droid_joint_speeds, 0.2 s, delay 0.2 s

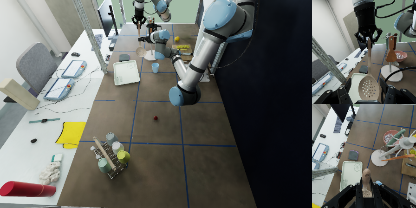R joints 54 -27 102 -133 111 122, 581 -150 417, 17 -14 -98, -96 -27 -13, 25. L joints -38 -123 -110 -137 -91 -10, 526 23 386, 56 -68 -48, -83 -49 -28, 83. Camera 388 1139 999, 2 -58 -81, -100 -2 -1

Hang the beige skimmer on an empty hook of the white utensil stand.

[0.00, 0.00, 0.00, 0.00, 0.00, 0.00, 1.00, -0.01, 0.01, -0.02, 0.01, -0.01, 0.00, 0.05]
